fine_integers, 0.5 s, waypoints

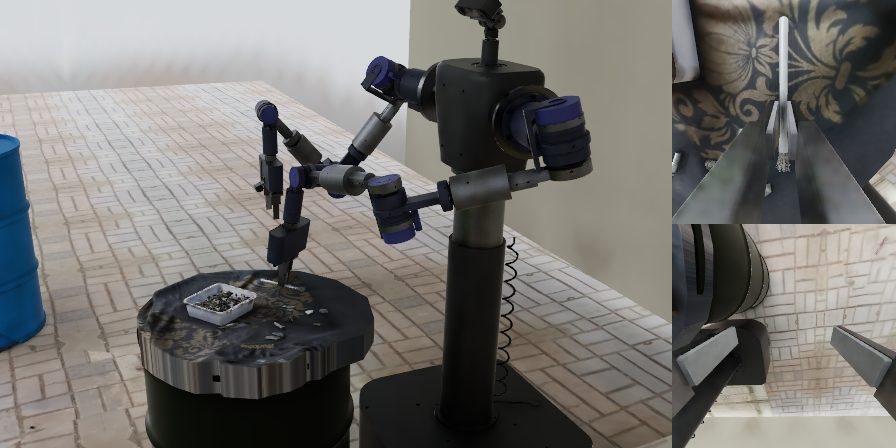R 415 -480 124, -1 0 -100, -3 -100 0, 90. L 487 -110 47, 11 -12 -99, -74 -67 0, 8. Camera 974 1681 889, -32 -88 -34, -94 34 0
41461,-48025,12416,-31396,485,102,8957,48727,-10971,4680,28048,-12448,2341,800

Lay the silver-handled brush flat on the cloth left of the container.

41460,-48018,12414,-31395,484,103,8957,48799,-11033,7452,28039,-12414,2360,0
